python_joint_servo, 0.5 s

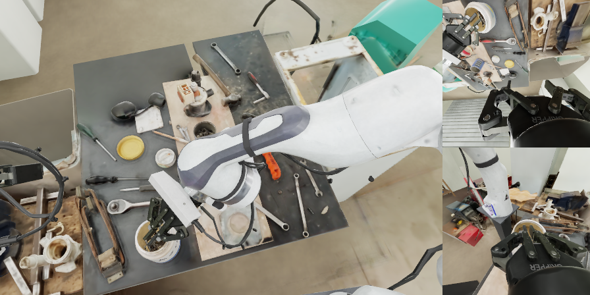R joints 151 -42 -107 -139 42 151 54, 249 168 138, -50 70 -51, 82 58 0, 13. L joints 1 -63 8 -161 6 127 4, 348 358 382, 47 -1 -88, 0 100 0, 88. Camera 117 8 843, 46 -6 -89, -12 -99 0
right.servo_j([2.631, -0.737, -1.862, -2.423, 0.732, 2.628, 0.943])
right.gripper.move(0.013)
left.servo_j([0.018, -1.106, 0.147, -2.814, 0.096, 2.209, 0.063])
left.gripper.move(0.088)

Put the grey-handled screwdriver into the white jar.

right.servo_j([2.492, -0.687, -1.772, -2.439, 0.674, 2.568, 1.026])
